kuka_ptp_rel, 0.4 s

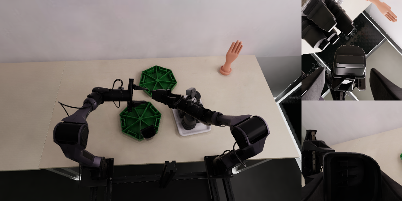R joints 27 94 -29 -34 -59 58, 299 -37 234, 56 82 -7, 60 -46 -65, 60. L joints -9 90 -52 -82 64 -13, 302 74 239, 18 -93 -31, 70 -10 71, 62. Camera -178 41 1010, 50 0 -86, -1 -100 -1

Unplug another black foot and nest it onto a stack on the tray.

R: PTP_REL {A1 -0.03, A2 0.06, A3 0.08, A4 -0.07, A5 -0.19, A6 0.05}
R: GRIP(45.9)
L: PTP_REL {A1 -0.05, A2 0.10, A3 -0.07, A4 -0.06, A5 -0.04, A6 0.03}
L: GRIP(61.7)
